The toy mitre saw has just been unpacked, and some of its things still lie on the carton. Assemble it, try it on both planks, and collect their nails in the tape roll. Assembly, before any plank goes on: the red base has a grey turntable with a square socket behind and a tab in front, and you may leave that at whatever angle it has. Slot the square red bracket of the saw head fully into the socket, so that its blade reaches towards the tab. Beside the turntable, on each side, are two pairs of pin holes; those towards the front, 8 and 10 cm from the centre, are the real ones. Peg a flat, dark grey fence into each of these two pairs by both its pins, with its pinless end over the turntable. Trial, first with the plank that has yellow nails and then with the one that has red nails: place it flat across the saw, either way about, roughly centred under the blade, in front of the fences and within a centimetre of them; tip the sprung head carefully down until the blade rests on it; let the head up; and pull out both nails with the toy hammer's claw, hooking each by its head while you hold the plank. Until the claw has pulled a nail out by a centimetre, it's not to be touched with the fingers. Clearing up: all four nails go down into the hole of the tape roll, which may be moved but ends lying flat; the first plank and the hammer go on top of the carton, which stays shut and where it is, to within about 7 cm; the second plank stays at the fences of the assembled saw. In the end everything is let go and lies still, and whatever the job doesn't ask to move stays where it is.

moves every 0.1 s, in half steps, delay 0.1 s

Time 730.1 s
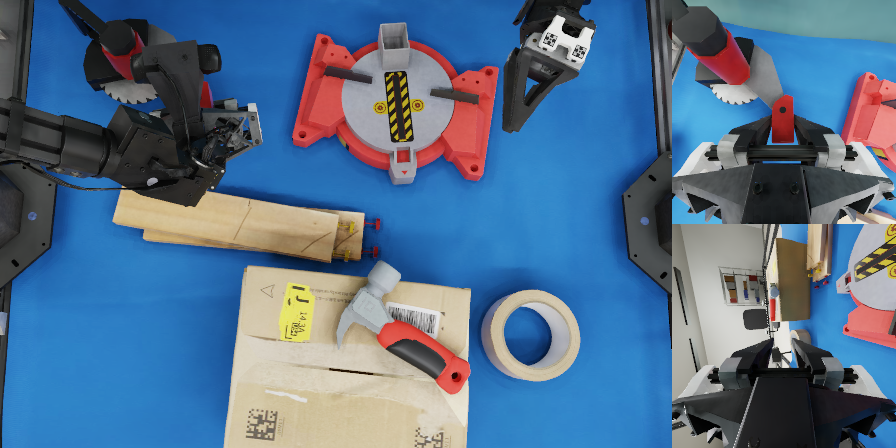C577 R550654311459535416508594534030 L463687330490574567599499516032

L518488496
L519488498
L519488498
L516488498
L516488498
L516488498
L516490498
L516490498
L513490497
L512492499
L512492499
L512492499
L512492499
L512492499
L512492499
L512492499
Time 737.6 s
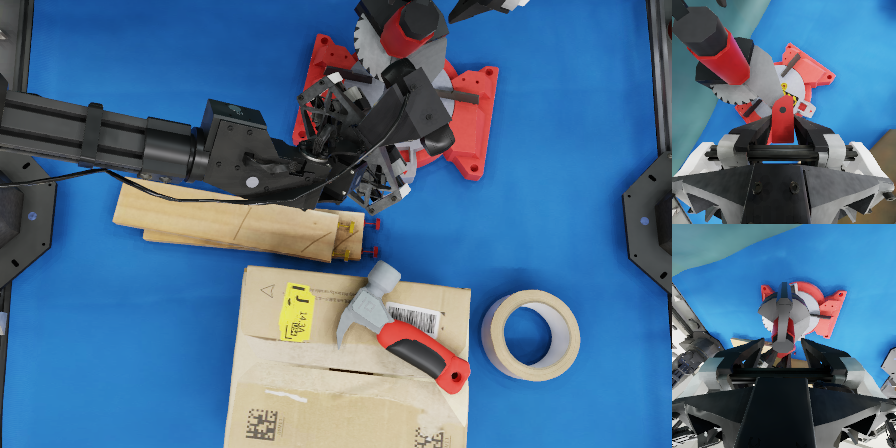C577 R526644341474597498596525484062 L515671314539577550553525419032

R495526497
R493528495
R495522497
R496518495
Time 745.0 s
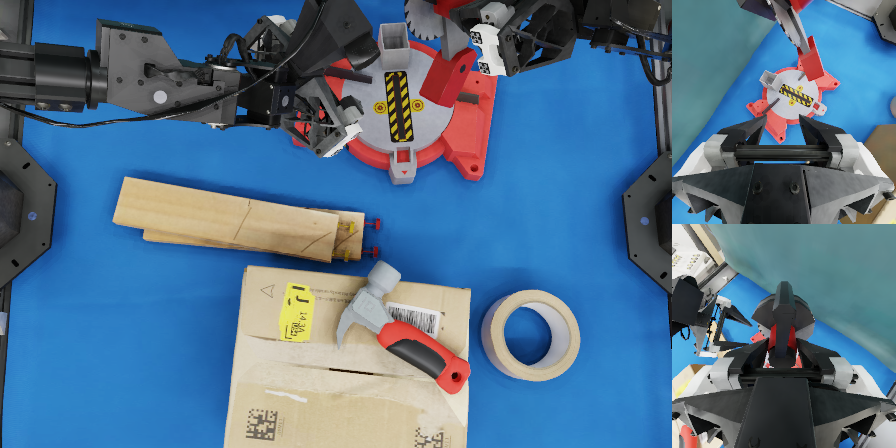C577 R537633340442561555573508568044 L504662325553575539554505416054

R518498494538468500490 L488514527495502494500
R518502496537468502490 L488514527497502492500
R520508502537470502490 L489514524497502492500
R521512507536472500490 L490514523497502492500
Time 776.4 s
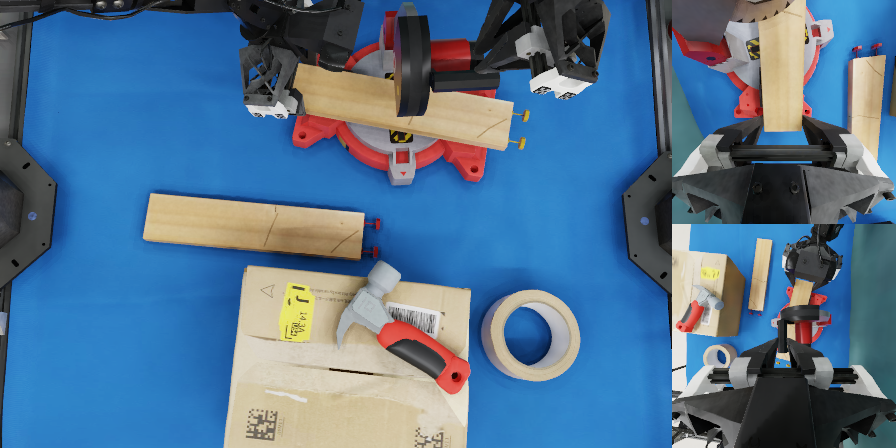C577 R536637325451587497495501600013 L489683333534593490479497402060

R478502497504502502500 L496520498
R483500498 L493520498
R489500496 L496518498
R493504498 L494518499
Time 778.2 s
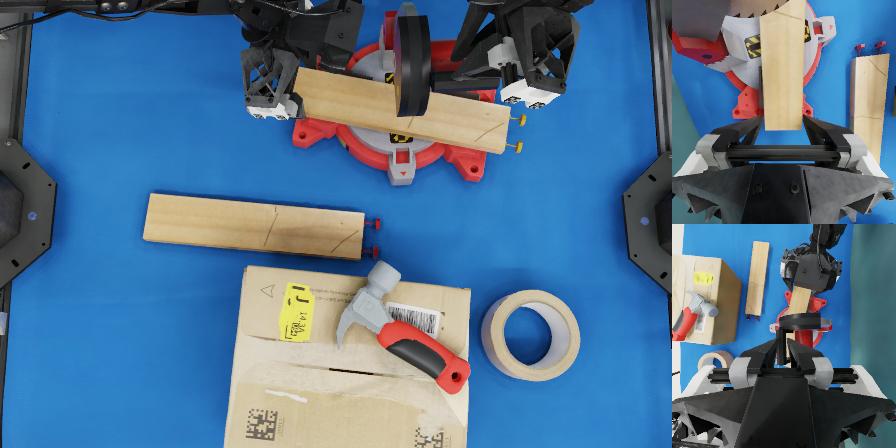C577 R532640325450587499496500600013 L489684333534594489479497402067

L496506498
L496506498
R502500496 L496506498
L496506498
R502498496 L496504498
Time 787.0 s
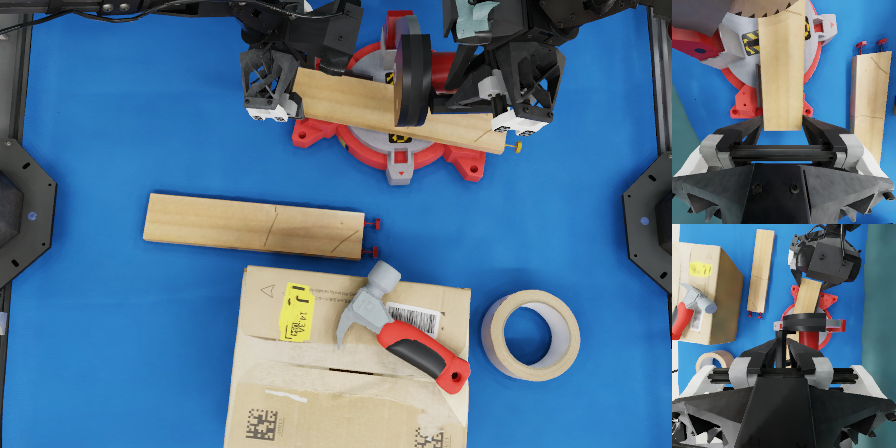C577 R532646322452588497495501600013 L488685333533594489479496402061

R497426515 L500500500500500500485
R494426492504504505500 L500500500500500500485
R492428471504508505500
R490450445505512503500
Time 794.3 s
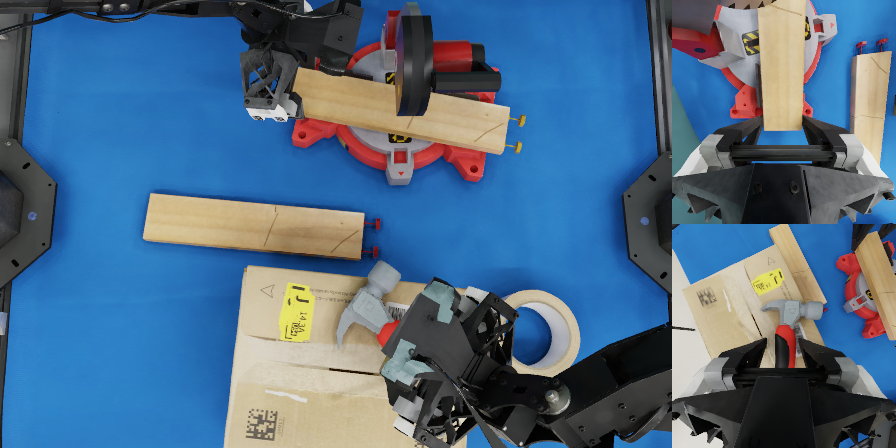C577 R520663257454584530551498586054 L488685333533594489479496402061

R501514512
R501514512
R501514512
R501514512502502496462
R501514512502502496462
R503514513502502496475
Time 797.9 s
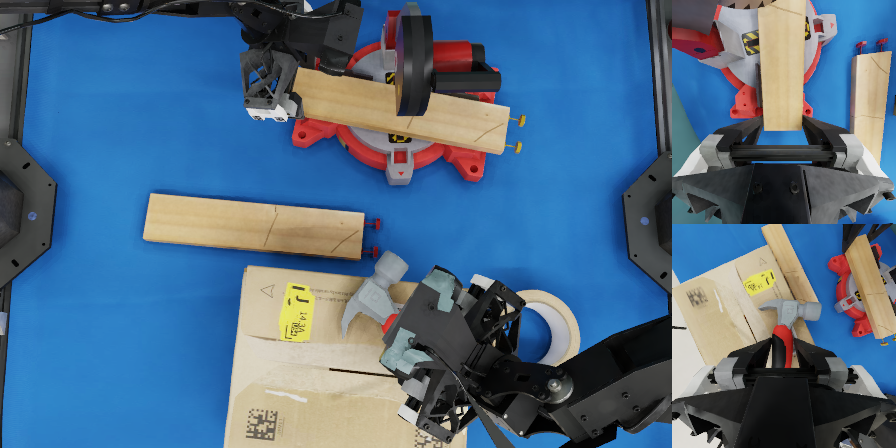C577 R524659262458584533551492585036 L488685333533594489479496402060

R556456552513494500490
R558466554513494500490
R557478557514494499490
R557486557516494500490
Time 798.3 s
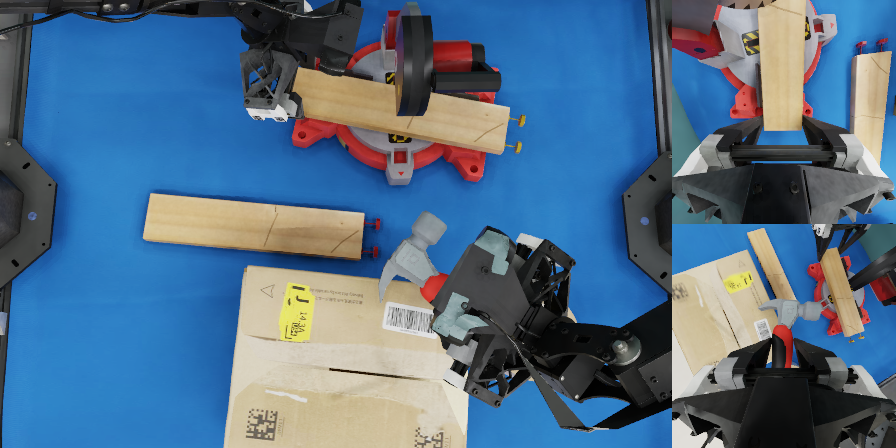C577 R534653272459582539549484586036 L488685333533594489479496402060

R556492555517492499490
R559500555517492499490
R558508554517492499490
R558512554517492499490
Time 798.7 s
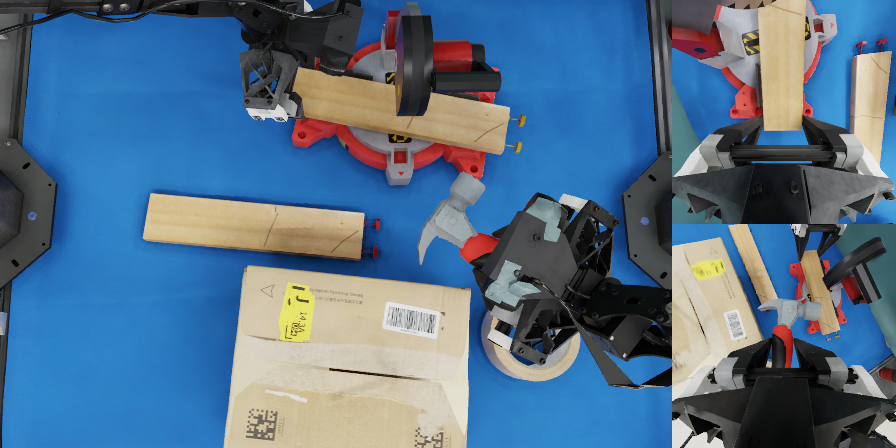C577 R545654283459579545546475585036 L488685333533594489479496402060

R536508533512494499490
R534510534512494499490
R542516541515492496490
R551520552518492496490
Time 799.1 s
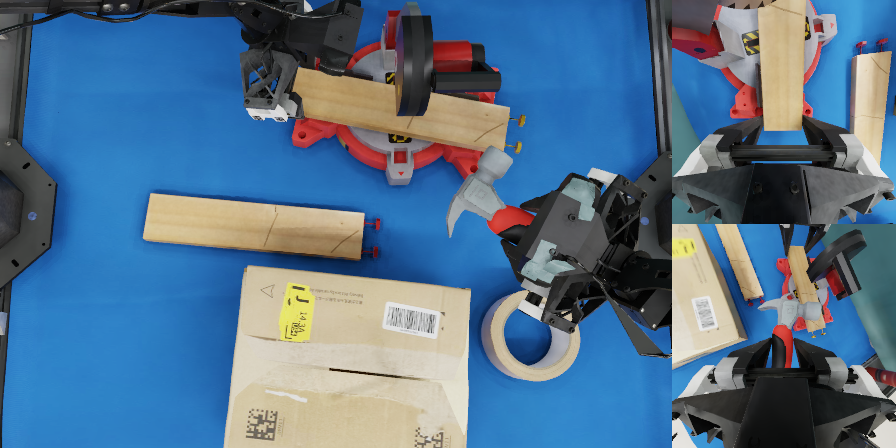C577 R553656290459576550543468584036 L488685333533594489479496402060

R532512534512494499490
R531512539513494497490
R538516549518492496490
R546518558519492498490
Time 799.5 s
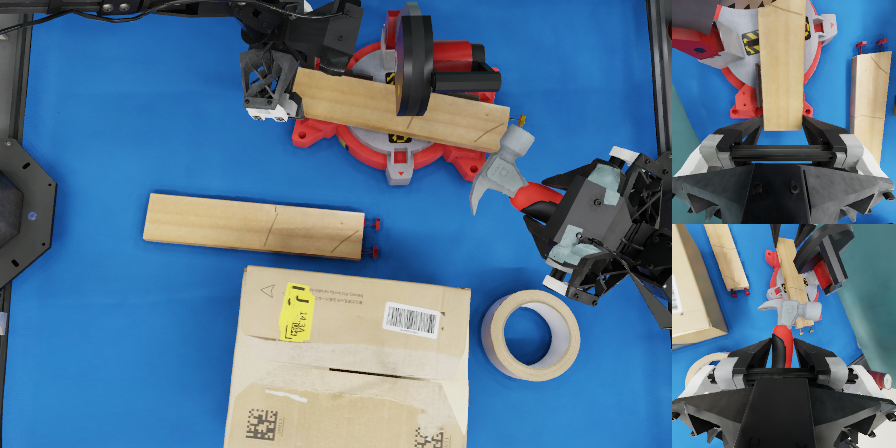C577 R560659298459573554540461583036 L488685333533594489479496402060

R528512539513494497490
R526512543513494497490
R532516554518494496490
R538518564520494497490
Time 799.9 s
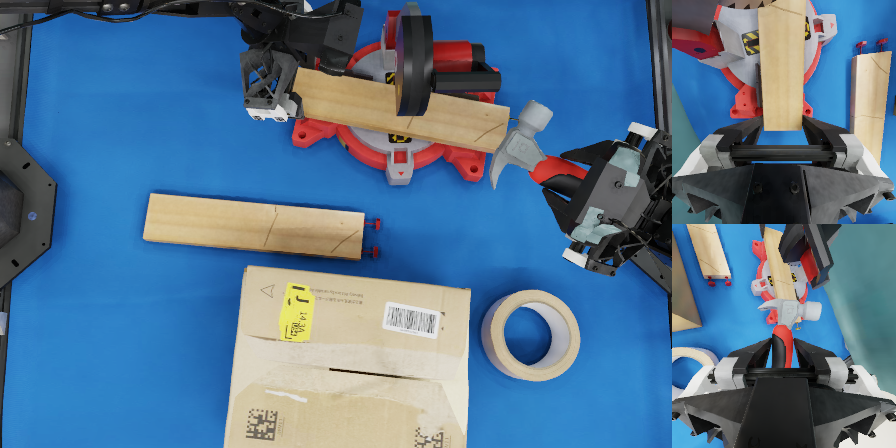C577 R567661307458569559537454581036 L488685333533594489479496402060

R523512543515494496490
R523514545515494496490
R525516551519492495490
R529518556519494495490
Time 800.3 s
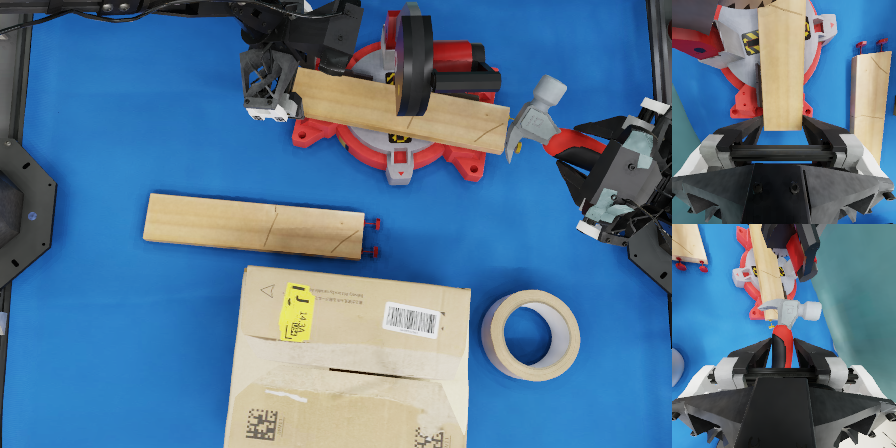C577 R572664317458565564533446577036 L488685333533594489479496402060

R521514540513494494490
R515514532512496496490
R514516527512496496490
R513518526511496494490
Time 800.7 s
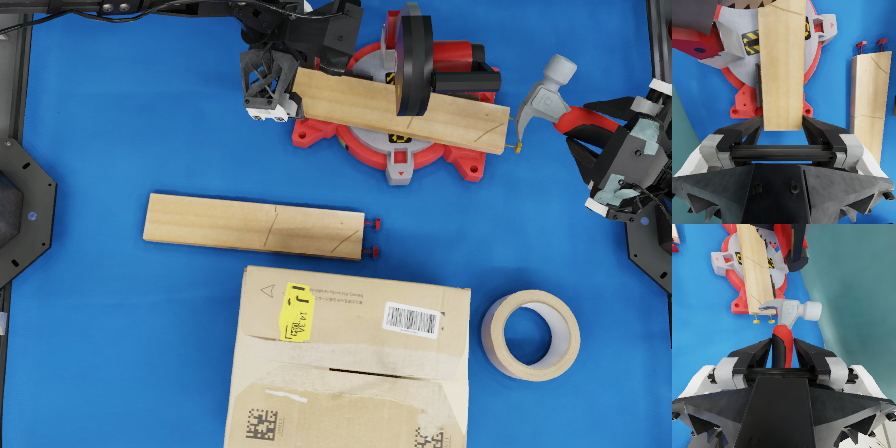C577 R576666323458561567531440574036 L488685333533594489479496402060

R509512518508496497490
R505514509506498498490
R498516501506496498490
R499518498505498496490
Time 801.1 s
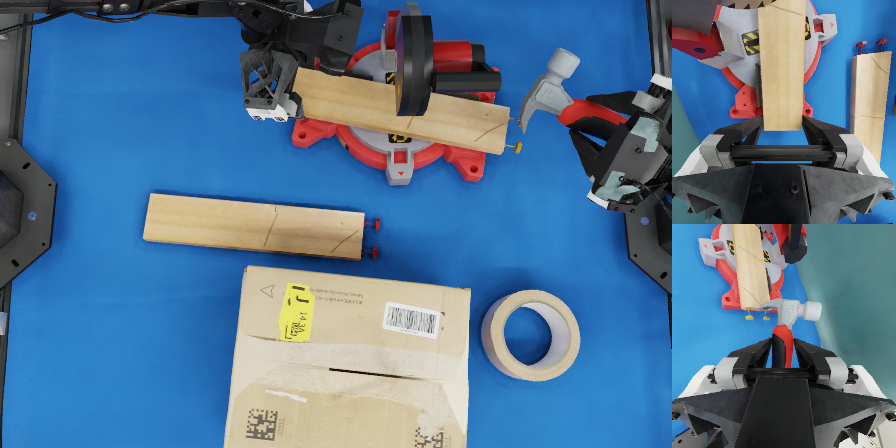C577 R577669326458559569531438572036 L488685333533594489479496402060

R495516494503496495490
R495516491
R494518489
R495514491
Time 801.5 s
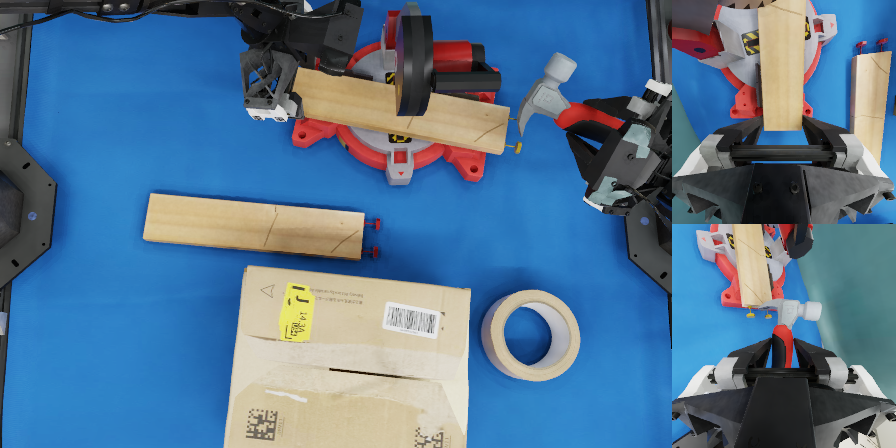C577 R577671325459559569530437572036 L488685333533594489479496402060

R495508494
R496504495
R498502497
R498502497
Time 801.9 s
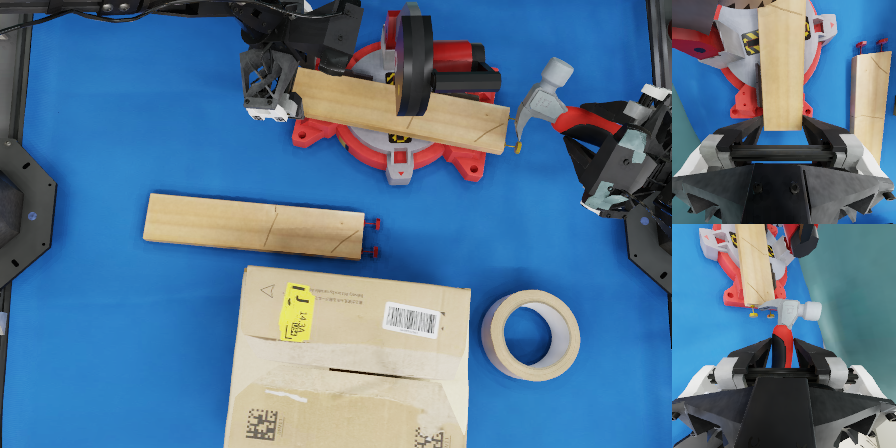C577 R577672325459559569529437572036 L488685333533594489479496402060

R498502497
R498502497
R498502497
R498502497
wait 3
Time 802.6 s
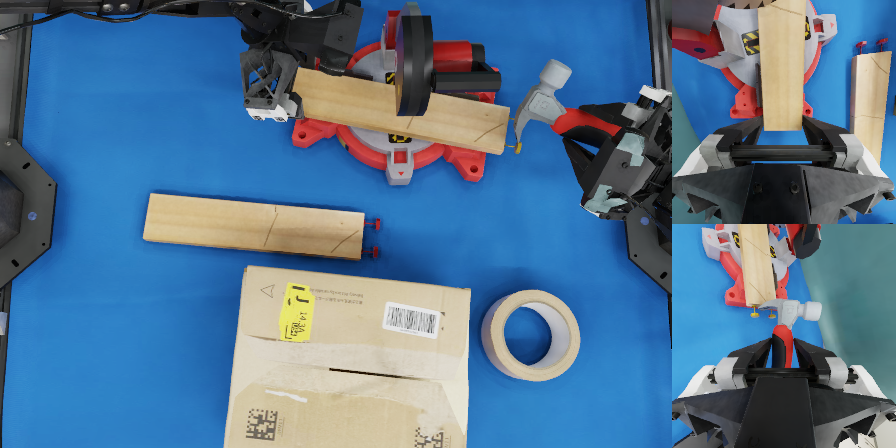C577 R577672325458559569528436572036 L488685333533594489479496402060

hold
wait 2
R499504498
R499508496
R499512496
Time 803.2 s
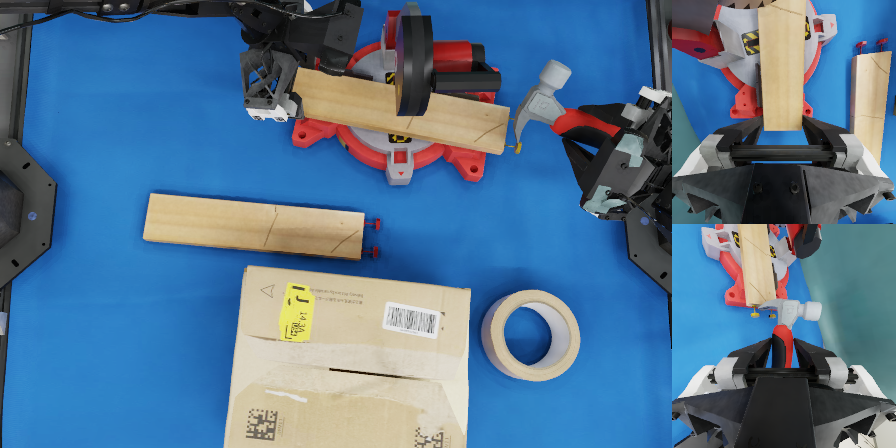C577 R576673324458559569528436571036 L488685333533594489479496402060

R498512497
R498514497
R498514494
R498508494
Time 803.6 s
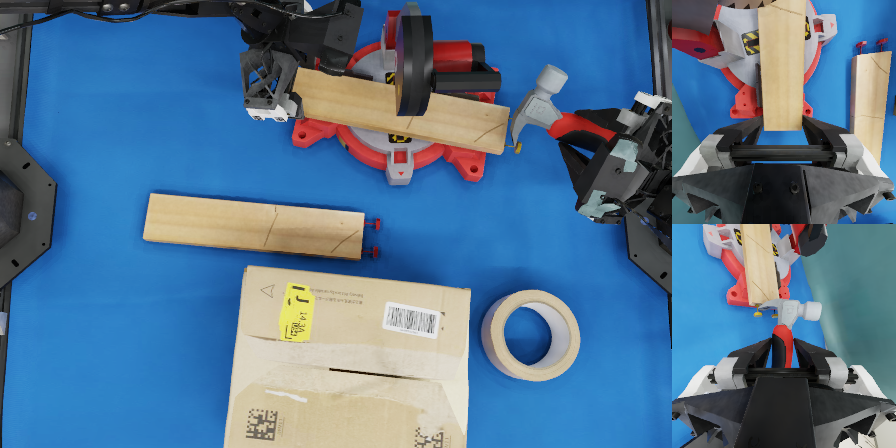C577 R576675324459559569528436571036 L488685333533594489479496402060

R499504498
hold
hold
hold
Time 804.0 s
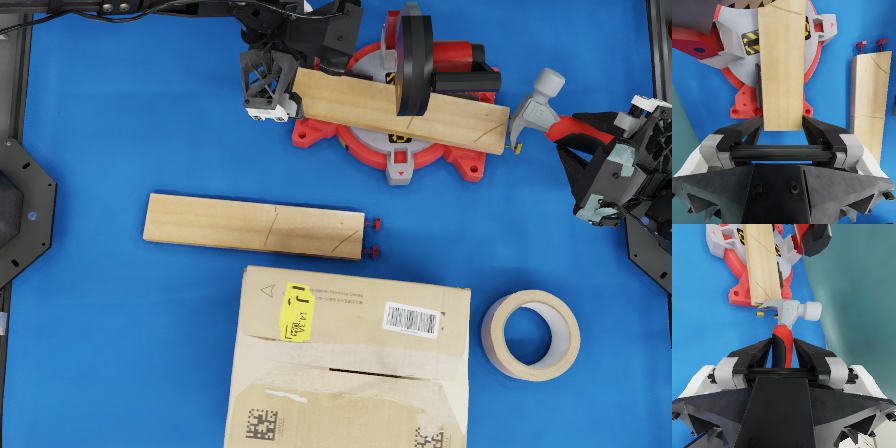C577 R576675323458559569528435571036 L488685333533594489479496402060

hold
R503504500
R503506500
R504508502
R504510502
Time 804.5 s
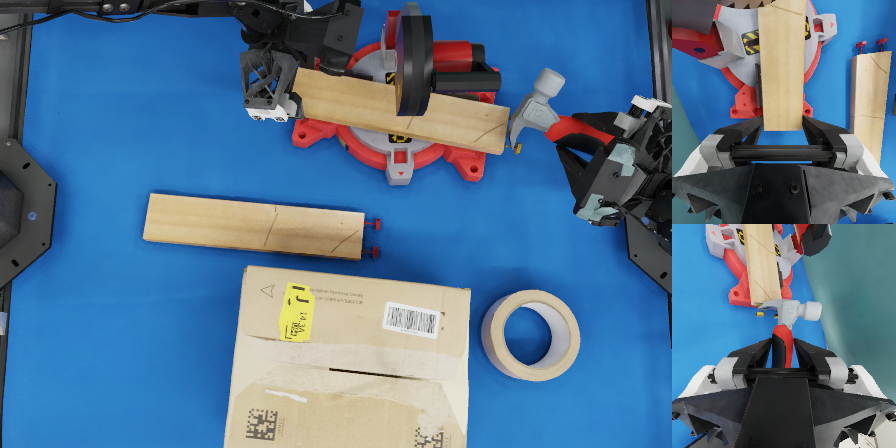C577 R576675324458558569528436571036 L488685333533594489479496402060

R506512501
R503510500
R504508502
R506508501
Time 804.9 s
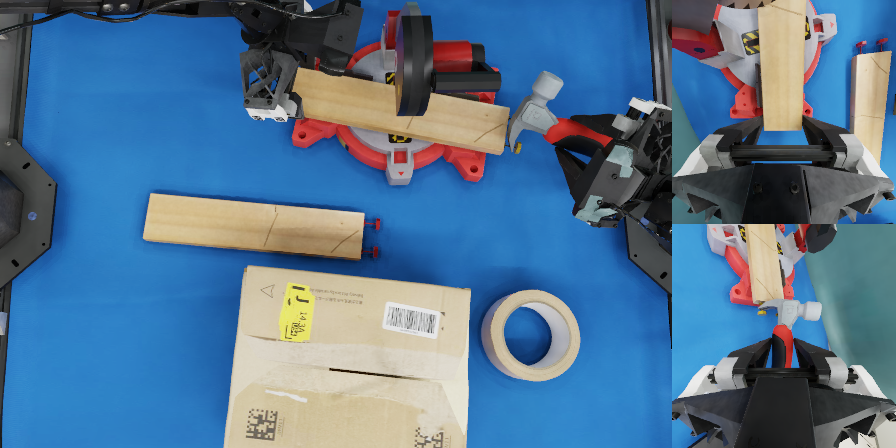C577 R576677323457559569528436572036 L488685333533594489479496402060

R504506499
R505504496
R504504499
R506502501
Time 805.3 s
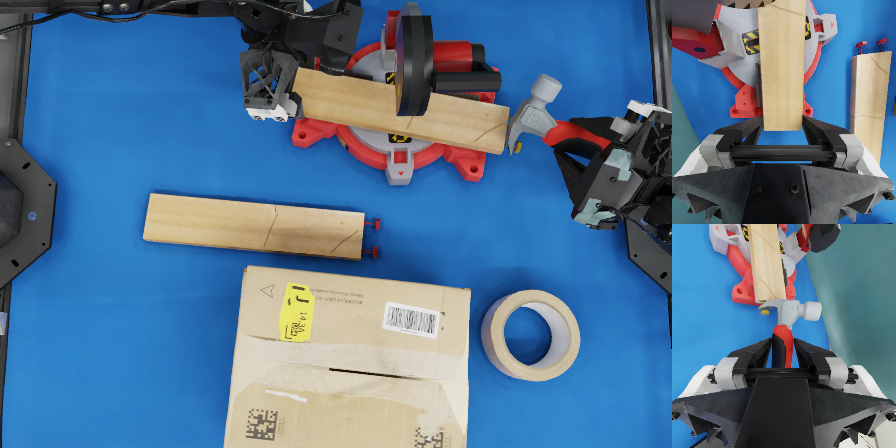C577 R576678323457559569527436572036 L488685333533594489479496402060

R504500502
R504500502
R504500502
R505500503
R504500502
R504500502
R504500502
R504500502
R505500503
R505500503
R504500502
R508500501
R511500501
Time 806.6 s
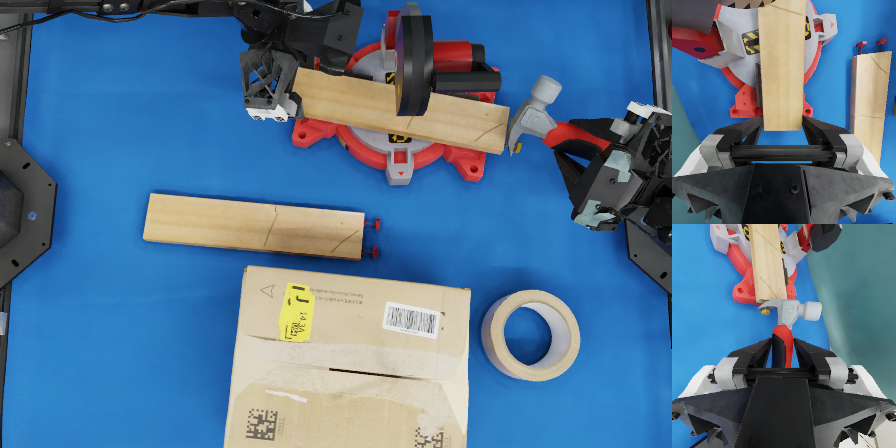C577 R576678323457559569527436572036 L488685333533594489479496402060

R514500502
R516500500
R516500500
R517500499
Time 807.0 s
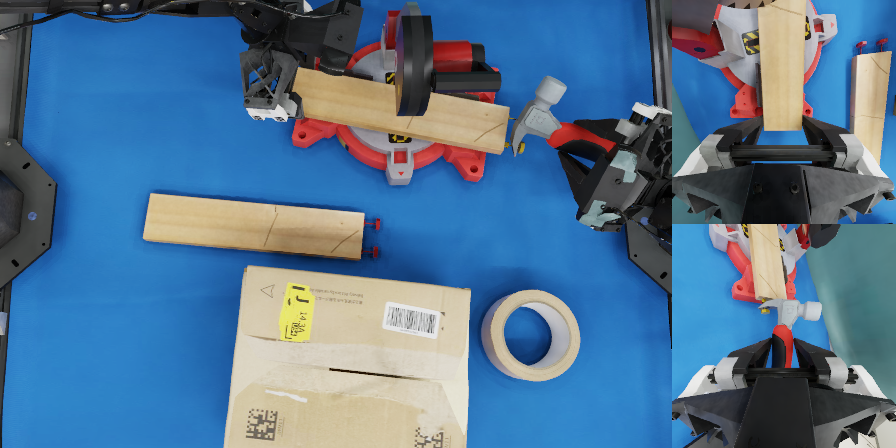C577 R578678322458559569528436572036 L488685333533594489479496402060

R517500499
R516500500
R510500500
R507500502
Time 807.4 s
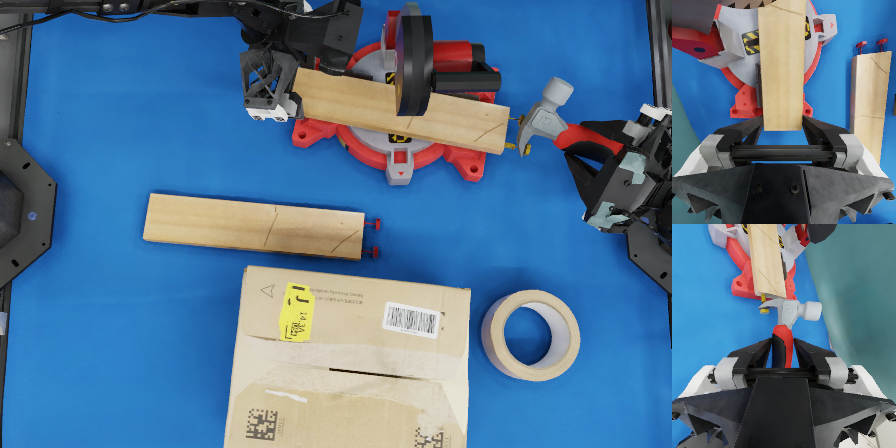C577 R579678322458559569528436572036 L488685333533594489479496402060

R506500501
R504498502
R504498502
R504500502
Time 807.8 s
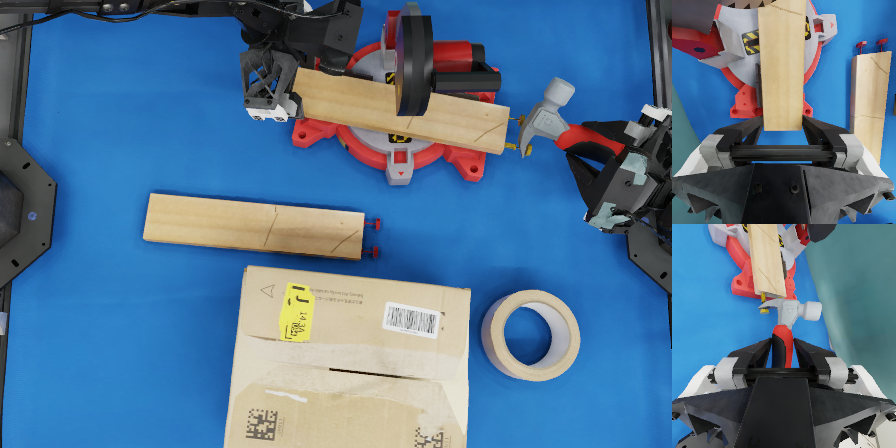C577 R580678322458559569528436572036 L488685333533594489479496402060

R504500502
R504500502
R504500502
R504500502
R504500502
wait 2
R499498506
R496496508
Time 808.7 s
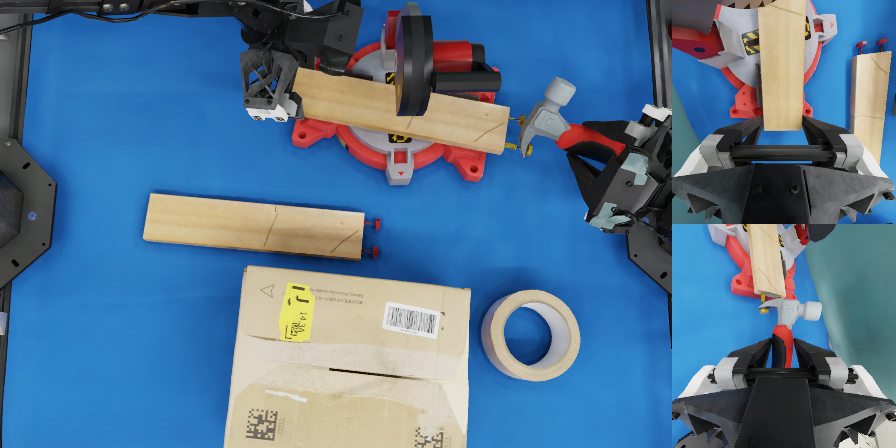C577 R580678322458559569528436572036 L488685333533594489479496402060

R496492508
R497490510
R499488511
R497488510
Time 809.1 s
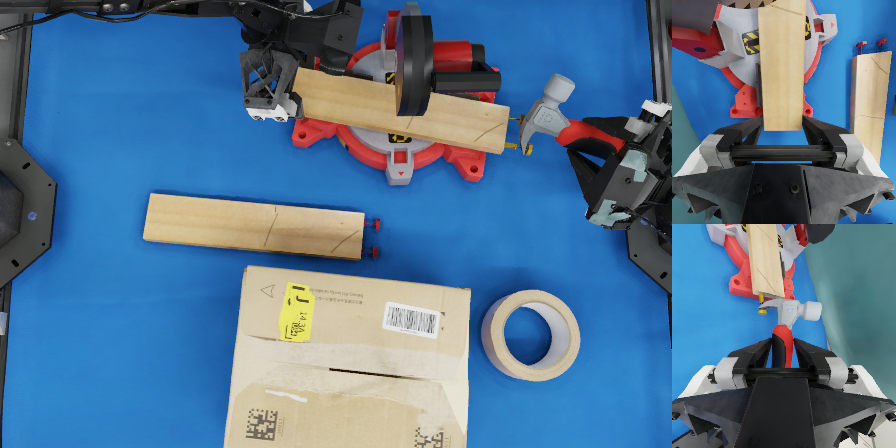C577 R580677323458559569526435572036 L488685333533594489479496402060

R499486511
R499484511
R498478514
R496470514
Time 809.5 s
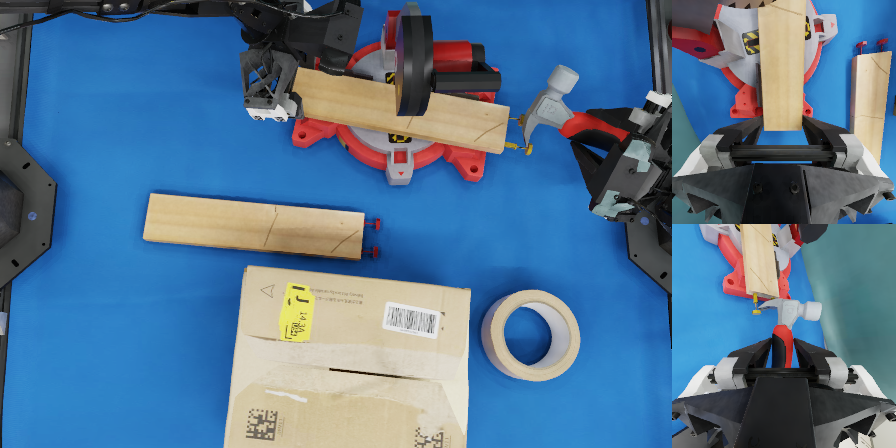C577 R581675325459559569526435571036 L488685333533594489479496402060

R493470523498504504490
R488470530497504505490
R487476523498504507490
R483480524498502507490
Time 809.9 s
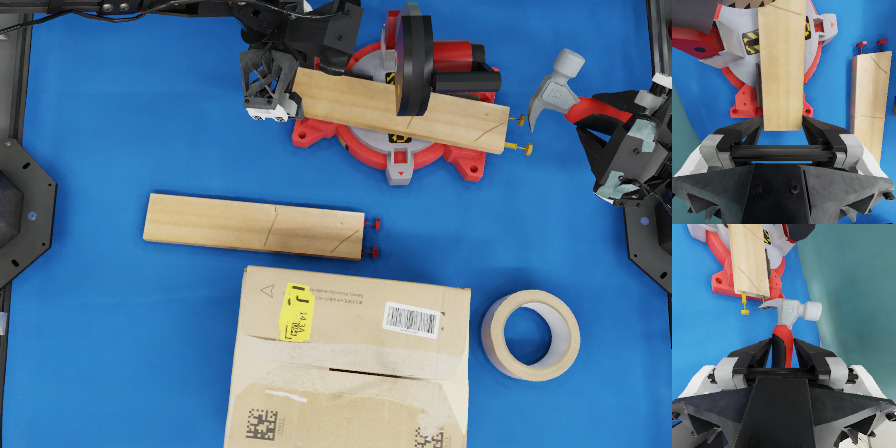C577 R582672330461560570528435571036 L488685333533594489479496402060

R479482522
R480480526
R482482519
R481488512
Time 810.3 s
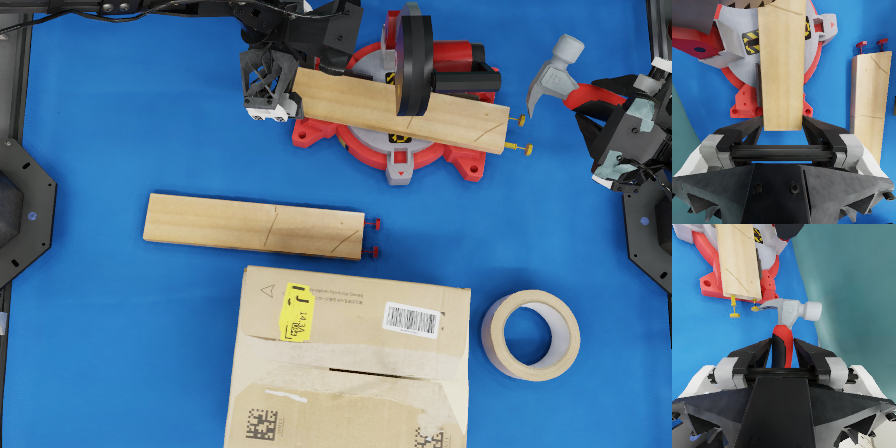C577 R581671333461561569528436572036 L488685333533594489479496402060

R481492512502500503490
R482496506
R484500500
R483502495
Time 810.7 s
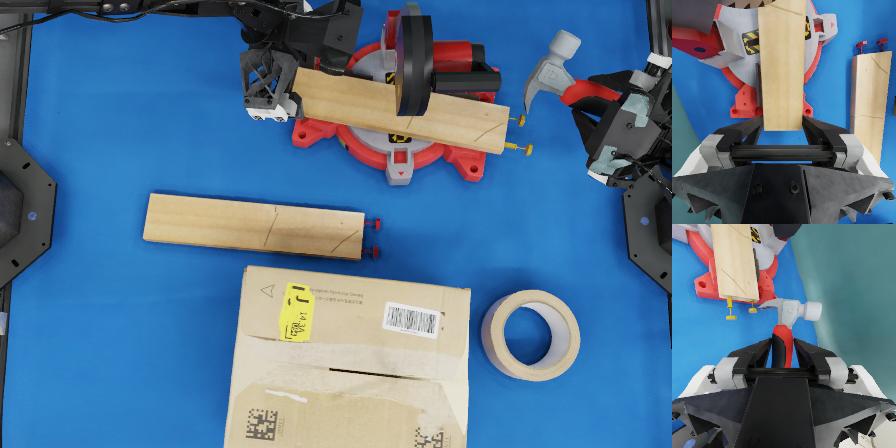C577 R580672334462560570529436571036 L488685333533594489479496402060

R483500495
R488498497
R492496499
R492496499
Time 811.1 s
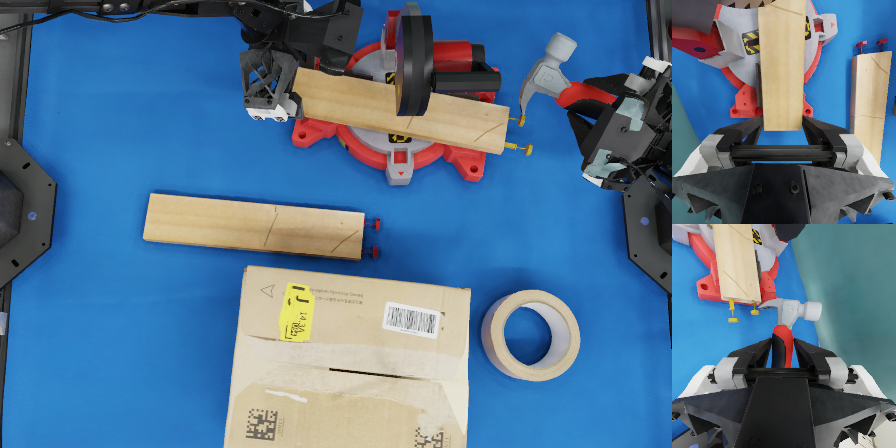C577 R579673334461560570528435571036 L488685333533594489479496402060

R493494501
R493496501
R494496499
R494496499
R494496499
R494496499
R494496499
R494496499
R494496499
R494496499
R492496499
R490496500498500504490
R488496501
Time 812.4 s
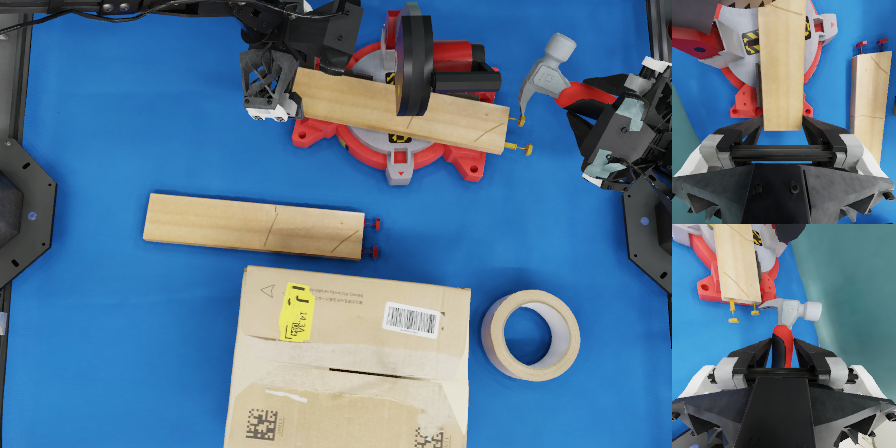C577 R579673334460560570528436571036 L488685333533594489479496402060

R490496503
R491498505
R492498503
R494502499
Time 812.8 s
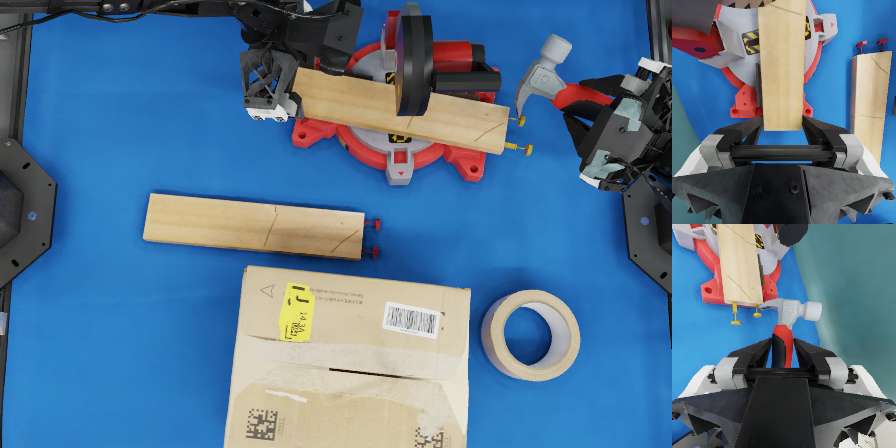C577 R578673333459560569528437572036 L488685333533594489479496402060

R495502497
R492504493
R494506492
R495506494
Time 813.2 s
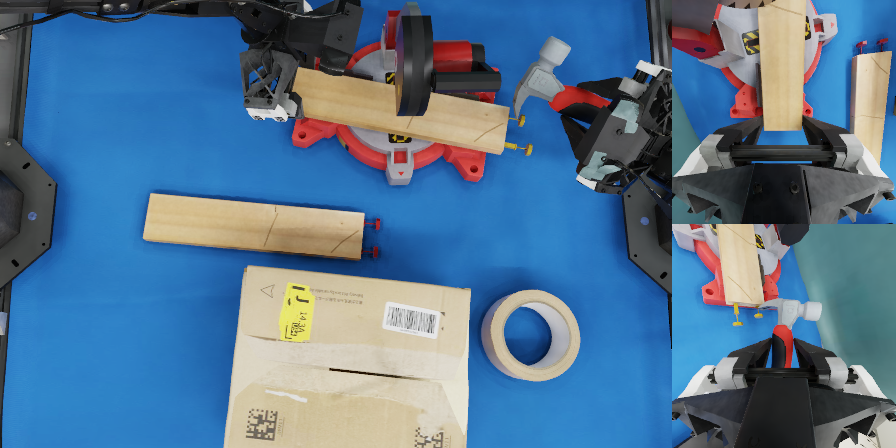C577 R577674333459560569530437572036 L488685333533594489479496402060

R498504497
hold
hold
R504502502
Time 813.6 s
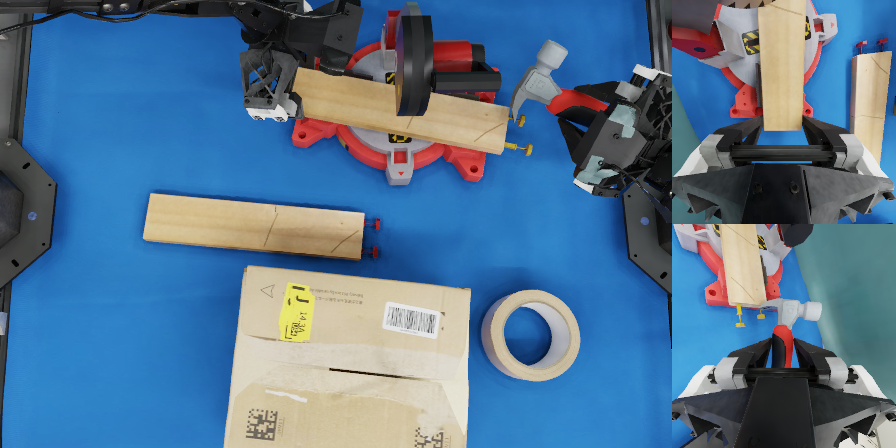C577 R577675332459559569530437572036 L488685333533594489479496402060

R507504502500500497490
R507506502
R506504501
R507504502
R506504501
R507504502
R506504501
R506504501
R506504501
R507504502
R507504502
R507504502
R506504501
R506504501
R508506504
R509508505
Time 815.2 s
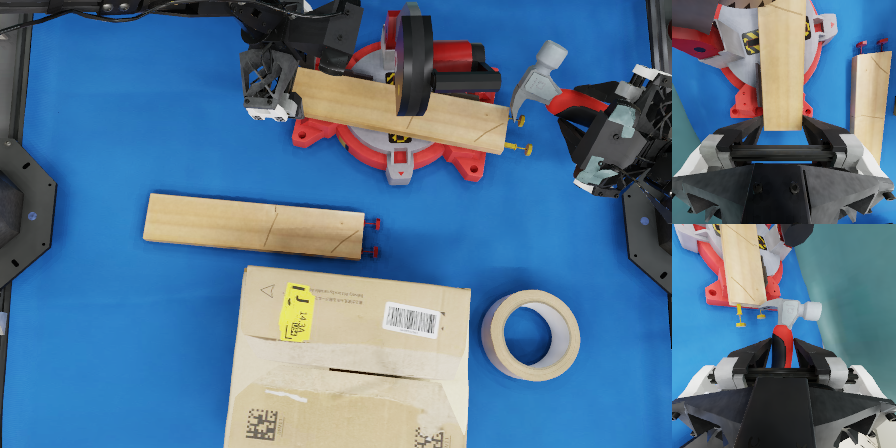C577 R577675332459559569529437572036 L488685333533594489479496402060

R511512504
R511514504
R510516503
R511516501
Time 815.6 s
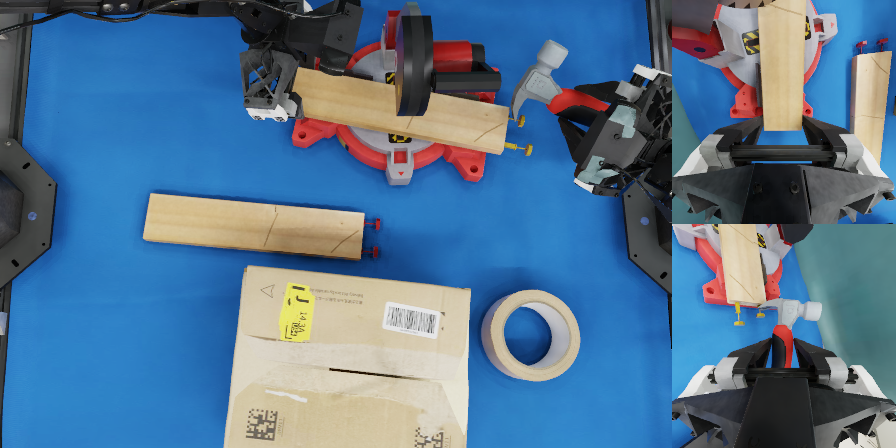C577 R577676333459559570530437571036 L488685333533594489479496402060

R510516500
R508514501
R507512499
R509510495
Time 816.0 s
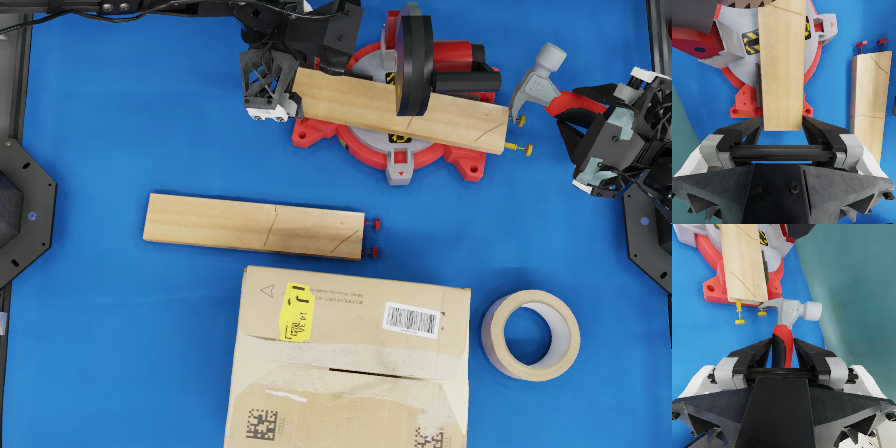C577 R577677333459559569530437572036 L488685333533594489479496402060

R509508495
R509506498
R508504501
R507504502
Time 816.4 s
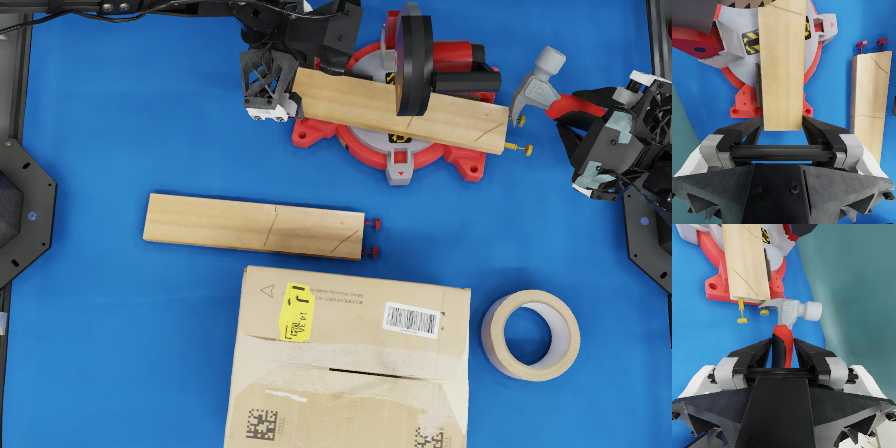C577 R578678332459560569529437572036 L488685333533594489479496402060

R507504502
R507504502
R507504502
R508502501
R508504501
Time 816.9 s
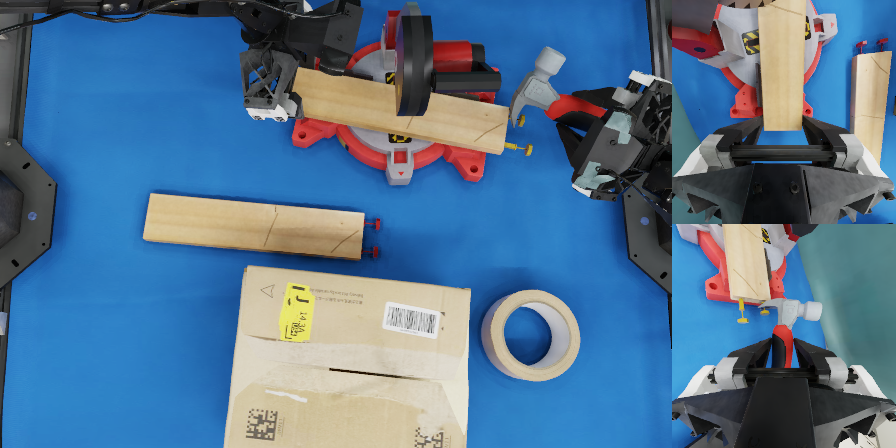C577 R578678332459560569529437572036 L488685333533594489479496402060

R508504501
R507502502
R507502502
R507502502
R511502501
R516502500
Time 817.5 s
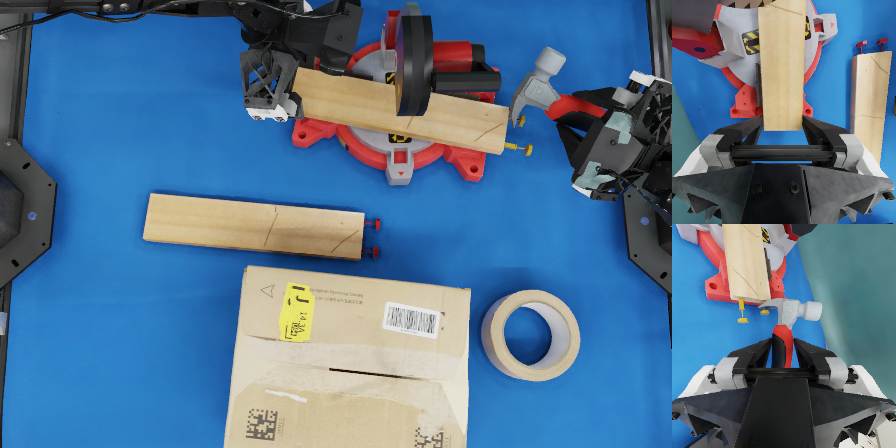C577 R578678332459560569529437572036 L488685333533594489479496402060

R518504501
R517504499
R517504499
R520504500
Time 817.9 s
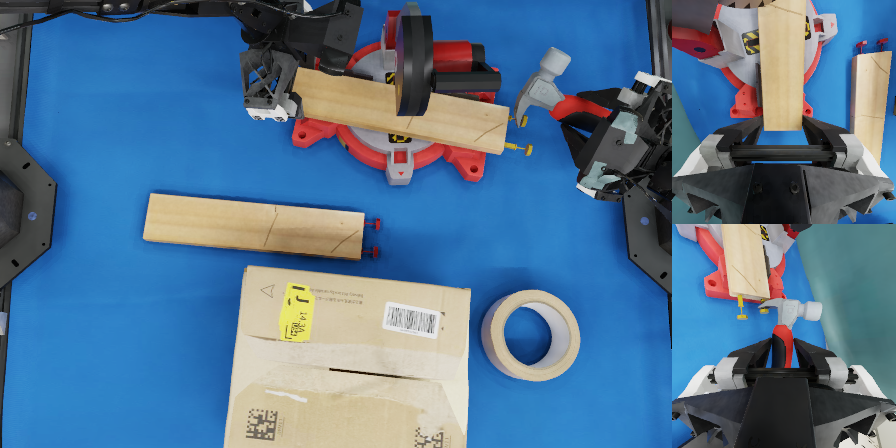C577 R579678332459560569530437572036 L488685333533594489479496402060

R519502498
R517502499
R514504499
R511504501
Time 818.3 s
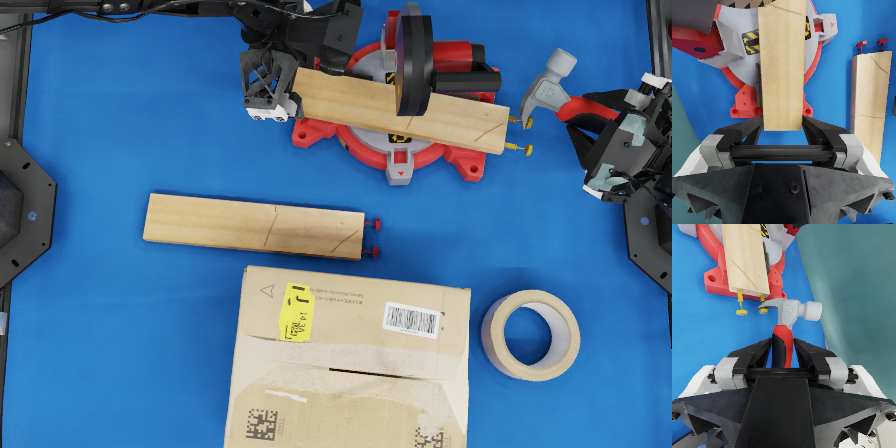C577 R581678331459560569530437572036 L488685333533594489479496402060

R510504503
R508504501
R507504502
R507504502
R507504502
R508504501
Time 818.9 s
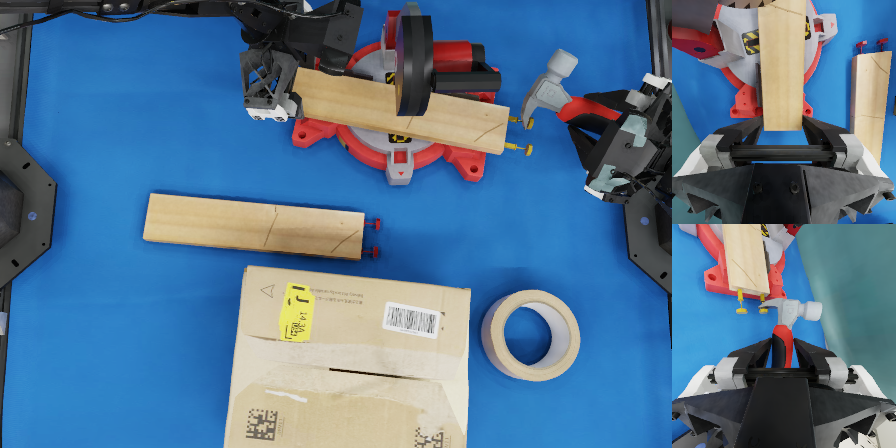C577 R581678331459560569529437572036 L488685333533594489479496402060

R508504501
R508504501
R507504502
R507504502
R507504502
R502502503
R499500506
R496498508
